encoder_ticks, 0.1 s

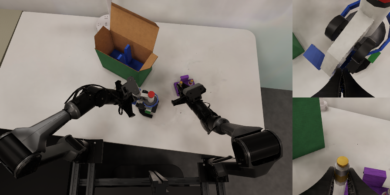R joints 15 92 -20 -13 -50 8, 330 -118 113, 79 50 -34, 52 -85 -4, 15. L joints -33 75 -41 -21 33 42, 234 83 127, 29 -47 -83, -87 -50 -1, 0. Camera -23 2 878, 34 4 -94, 12 -99 0
2224,3091,1818,1900,1483,2136,15,1671,2906,1578,1807,2426,2524,0

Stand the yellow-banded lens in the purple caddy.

2115,3124,1791,1763,1483,2168,0,1671,2910,1577,1810,2436,2526,0
